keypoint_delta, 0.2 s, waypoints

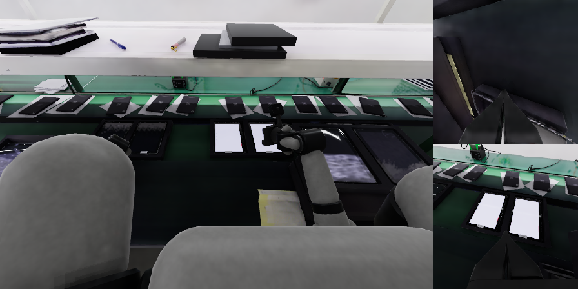R 200 446 494, -19 58 79, 97 0 24, 0. L -468 615 376, -45 89 -1, 89 45 1, 0. Base. Camera 638, 0 72 69, 100 -1 0

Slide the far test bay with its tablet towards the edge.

R500500500500500500500500500 L500500500499500500499500500 B490500500
